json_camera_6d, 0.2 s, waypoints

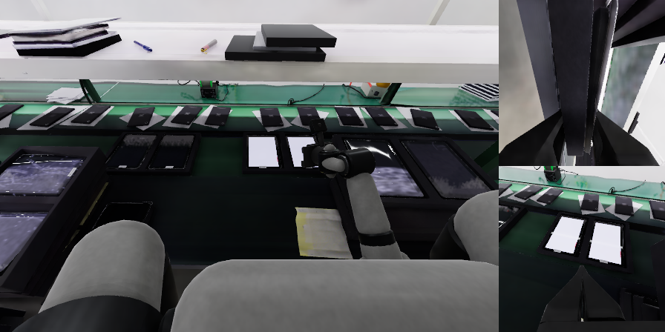R 197 -48 665, -20 -17 97, 97 -16 17, 0. L -417 298 554, -1 -69 73, -1 -73 -69, 30. Base. Camera 638, 1 -69 -72
{"right": {"position": [0.197, -0.048, 0.665], "rotation": [-0.131, -0.972, -0.194, 0.972, -0.164, 0.169], "gripper": 0.000}, "left": {"position": [-0.417, 0.298, 0.554], "rotation": [-1.000, 0.016, 0.001, -0.012, -0.726, -0.688], "gripper": 0.030}, "base": [0.000, 0.000, 0.000]}

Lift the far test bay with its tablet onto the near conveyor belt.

{"right": {"position": [0.197, -0.048, 0.665], "rotation": [-0.130, -0.973, -0.193, 0.972, -0.163, 0.169], "gripper": 0.000}, "left": {"position": [-0.414, 0.258, 0.575], "rotation": [-1.000, -0.018, 0.009, 0.007, -0.727, -0.686], "gripper": 0.000}, "base": [0.000, 0.000, 0.000]}
